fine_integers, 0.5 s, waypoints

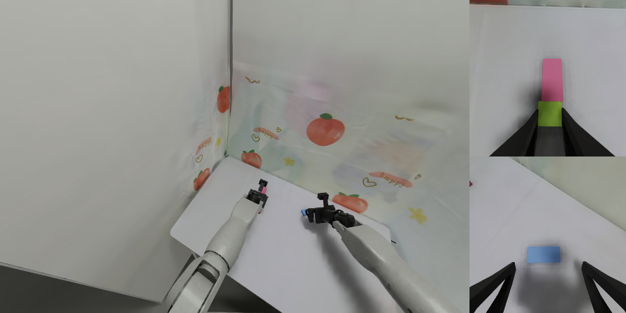R 568 -374 66, 63 9 -77, 15 -99 0, 89. L 669 -98 20, 56 -30 -77, -46 -89 1, 29. Base. Camera 156 61 874, 70 -1 -71, 1 -100 3
56842,-37414,6588,-28997,-2232,-10521,8868,66939,-9841,1955,27262,-6661,9752,2900,0,0,0

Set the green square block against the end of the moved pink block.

56843,-37414,6589,-28997,-2230,-10548,8994,66902,-10015,1983,27200,-6772,9723,1838,0,0,-1
